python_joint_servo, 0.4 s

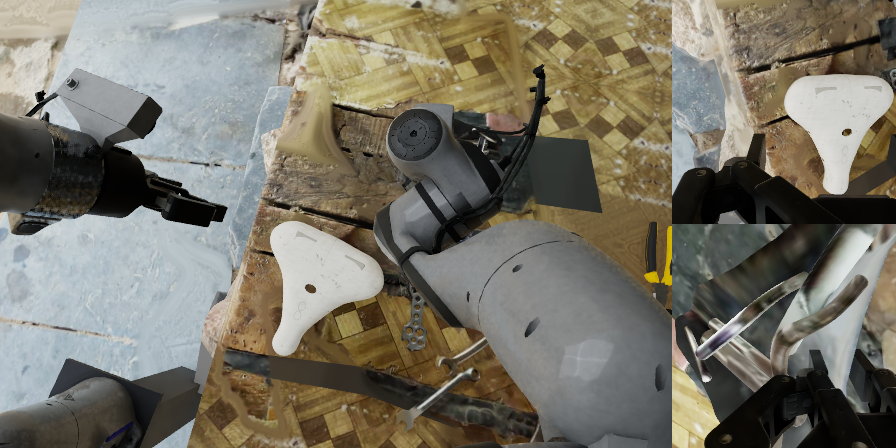R joints 12 34 4 -110 -44 150 -3, 652 -162 39, 29 -24 -93, -75 54 -37, 26. L joints -62 -53 52 -157 32 137 150, 402 168 282, 25 -38 -89, -19 -92 34, 89. Camera 310 -60 819, 22 8 -97, 32 -95 0
right.servo_j([0.202, 0.600, 0.067, -1.919, -0.762, 2.618, -0.059])
right.gripper.move(0.026)
left.servo_j([-1.078, -0.920, 0.900, -2.743, 0.566, 2.398, 2.624])
left.gripper.move(0.089)

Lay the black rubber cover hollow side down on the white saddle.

right.servo_j([0.204, 0.594, 0.065, -1.930, -0.765, 2.622, -0.056])
